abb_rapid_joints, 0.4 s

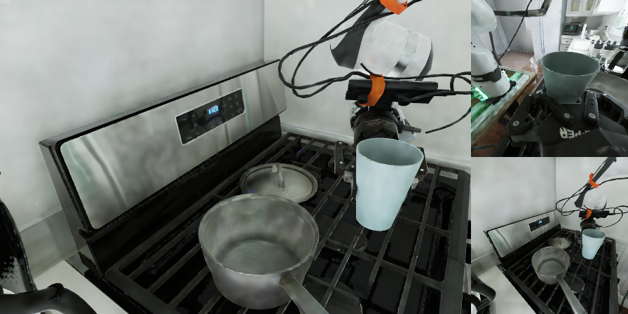R joints -23 23 -12 -116 37 73 23, 382 -58 220, -31 89 -32, 94 33 -1, 72. Camera 334 387 502, 52 -72 -47, -82 -57 -4
MoveAbsJ [-23.0,22.5,-11.9,-116.0,37.4,72.7,22.8], vmax, fine, tool0;
g_MoveTo 72.4;

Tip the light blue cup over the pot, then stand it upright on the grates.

MoveAbsJ [-24.7,29.8,-12.4,-114.6,34.4,75.2,16.1], vmax, fine, tool0;
g_MoveTo 32.8;
